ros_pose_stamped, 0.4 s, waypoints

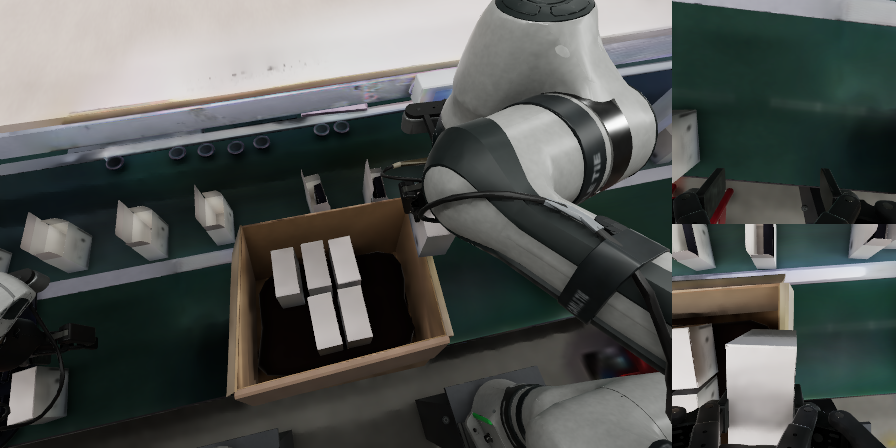R 357 -176 355, 1 -2 -100, -10 -99 2, 50. L 286 501 214, 1 -3 -100, 9 -100 3, 80. Camera 127 42 852, 44 -9 -89, -21 -98 0
right_pose: {position: {x: 0.3573, y: -0.1761, z: 0.3554}, orientation: {x: 0.999, y: -0.050, z: 0.008, w: 0.012}}
right_gripper: {position: 0.0497}
left_pose: {position: {x: 0.2864, y: 0.5007, z: 0.2143}, orientation: {x: 0.999, y: 0.047, z: 0.006, w: 0.016}}
left_gripper: {position: 0.0798}

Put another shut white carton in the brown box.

right_pose: {position: {x: 0.3636, y: -0.1174, z: 0.3220}, orientation: {x: 0.999, y: -0.034, z: 0.000, w: 0.001}}
right_gripper: {position: 0.0492}
left_pose: {position: {x: 0.2792, y: 0.5752, z: 0.1999}, orientation: {x: 0.999, y: 0.050, z: 0.000, w: -0.002}}
left_gripper: {position: 0.0802}
